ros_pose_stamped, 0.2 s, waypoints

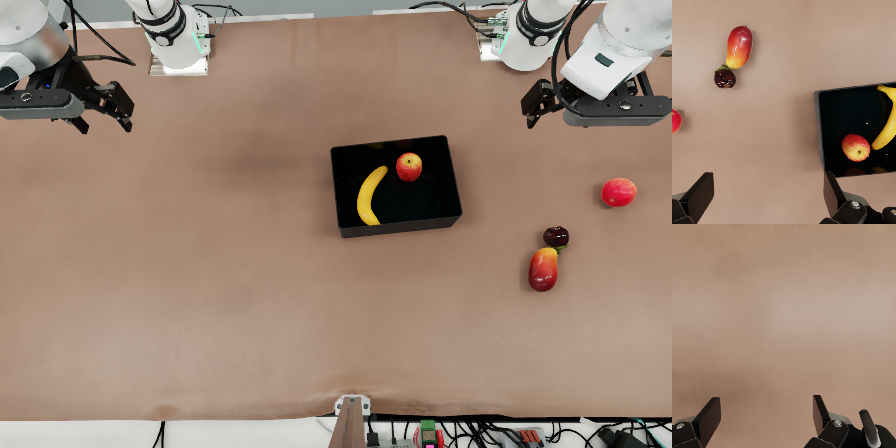R 509 -419 401, 13 0 -99, 7 -100 1, 80. L 489 389 406, 0 1 -100, 2 -100 -1, 90. Camera 889 57 1028, -31 -6 -95, -5 100 -5
right_pose: {position: {x: 0.5092, y: -0.4185, z: 0.4010}, orientation: {x: 0.997, y: 0.033, z: 0.064, w: 0.004}}
right_gripper: {position: 0.0795}
left_pose: {position: {x: 0.4893, y: 0.3886, z: 0.4060}, orientation: {x: -1.000, y: -0.012, z: -0.002, w: 0.006}}
left_gripper: {position: 0.0896}

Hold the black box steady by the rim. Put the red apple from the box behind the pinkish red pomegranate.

right_pose: {position: {x: 0.4878, y: -0.3895, z: 0.3910}, orientation: {x: 0.998, y: 0.021, z: 0.062, w: -0.004}}
right_gripper: {position: 0.0797}
left_pose: {position: {x: 0.4703, y: 0.3677, z: 0.3860}, orientation: {x: -1.000, y: -0.020, z: -0.020, w: 0.000}}
